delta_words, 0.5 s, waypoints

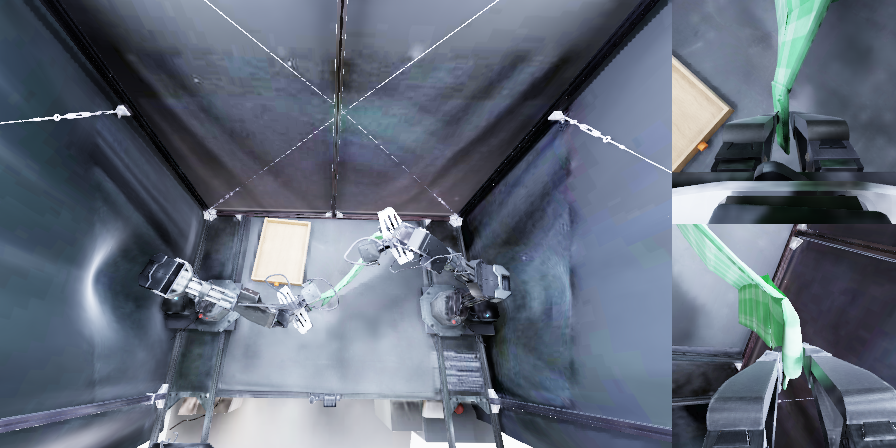R 163 782 356, -20 86 48, -41 -52 75, 11. L -68 1008 184, 42 85 31, 58 2 -81, 9. Camera 1245, 2 90 44, 100 -3 0

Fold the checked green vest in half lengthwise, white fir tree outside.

R right 24 down 40 near 42 tipnear 16 cw 14 tipleft 2 close 11 L left 61 up 32 away 24 tipnear 7 cw 16 tipleft 14 close 9
